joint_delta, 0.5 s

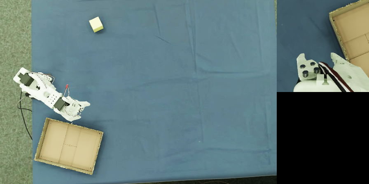R joints 37 -24 25 71 92, 158 -111 90, 25 -19 -95, -62 -78 0, 49. Camera 334 -131 1209, 3 8 -100, 100 -3 3

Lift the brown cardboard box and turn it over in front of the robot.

R618688314611763489
